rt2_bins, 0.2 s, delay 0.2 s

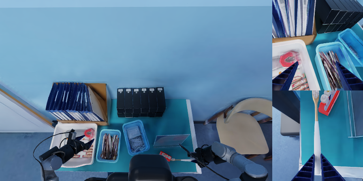R 194 -361 93, -10 45 -89, 99 1 -11, 14. L 318 356 211, 67 -49 -56, -35 -87 34, 87. Camera 57 15 1343, 49 1 -87, 1 -100 -1

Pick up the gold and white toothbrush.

0 119 164 147 155 153 96 255 119 103 130 95 140 126 97
